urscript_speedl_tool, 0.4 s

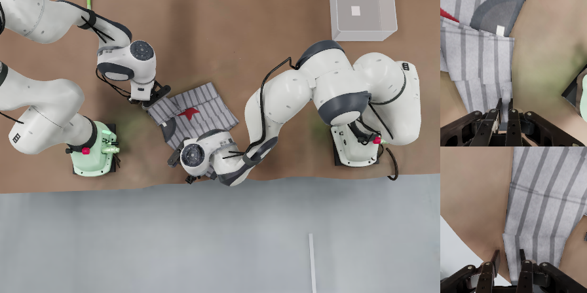R -91 1287 142, -1 100 -1, 57 2 82, 35. L -322 1249 420, -23 97 -13, -70 -25 -67, 12. Camera 1303, -1 98 18, 100 1 0

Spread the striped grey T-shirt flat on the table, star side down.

speedl(in_tool([-0.001, 0.000, 0.001, 0.00, 0.00, 0.00]), a=5) # right
rq_move(155) # right
speedl(in_tool([0.000, 0.000, 0.000, 0.00, 0.00, 0.00]), a=5) # left
rq_move(255) # left
